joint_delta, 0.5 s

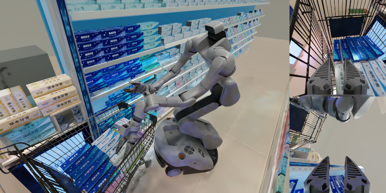R joints -37 -28 -46 -90 -82 -11 -39, 583 75 1027, 61 63 49, -62 -1 79, 66. L joints 25 -11 -22 -91 -15 66 44, 650 413 738, 47 41 -78, 65 -76 0, 57. Base. Camera 559 938 1527, -9 -82 -56, -99 11 0

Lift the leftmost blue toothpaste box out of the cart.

R500500500500500500500501 L422553470692501423473501 B500500500
